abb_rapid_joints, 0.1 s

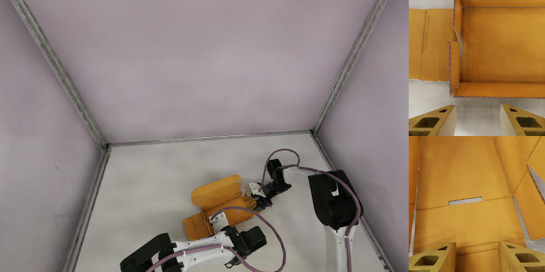R joints 8 126 77 -42 -50 -93, 355 -124 14, -13 76 -64, 99 16 0, 32. L joints -67 111 71 -46 -35 -85, 222 16 51, 55 17 -82, 31 -95 1, 33. Camera -41 63 884, 68 -2 -73, -7 -100 -3
T_ROB_R: MoveAbsJ [8.4,126.0,77.5,-42.4,-50.3,-92.6], vmax, fine, tool0;
T_ROB_R: g_MoveTo 32.4;
T_ROB_L: MoveAbsJ [-67.4,110.8,70.6,-46.3,-35.2,-84.9], vmax, fine, tool0;
T_ROB_L: g_MoveTo 32.8;

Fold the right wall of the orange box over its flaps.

T_ROB_R: MoveAbsJ [8.6,126.9,77.1,-42.3,-47.9,-93.1], vmax, fine, tool0;
T_ROB_R: g_MoveTo 31.8;
T_ROB_L: MoveAbsJ [-67.8,114.0,70.8,-44.6,-35.1,-85.4], vmax, fine, tool0;
T_ROB_L: g_MoveTo 32.0;
